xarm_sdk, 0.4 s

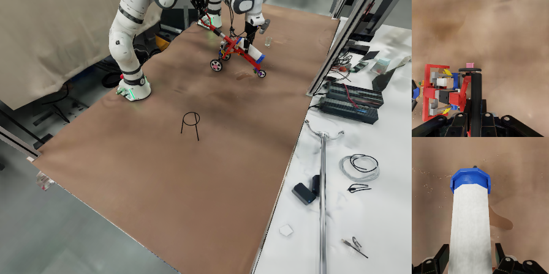R 518 7 176, 5 1 -100, 4 -100 -1, 66. L 192 -10 327, 32 -22 -92, -95 -6 -31, 15. Camera 855 -1124 852, -29 49 -82, 87 49 -2
right.set_servo_cartesian([517.8, 6.8, 175.5, -179.6, -2.7, 2.3])
right.set_gripper_position(637)
left.set_servo_cartesian([191.6, -10.4, 327.5, -161.1, -13.4, -91.0])
left.set_gripper_position(143)

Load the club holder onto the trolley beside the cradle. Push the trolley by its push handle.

right.set_servo_cartesian([516.8, 6.4, 183.1, -179.5, -2.6, 2.3])
right.set_gripper_position(640)
left.set_servo_cartesian([192.5, -10.6, 327.4, -161.0, -13.3, -90.9])
left.set_gripper_position(0)
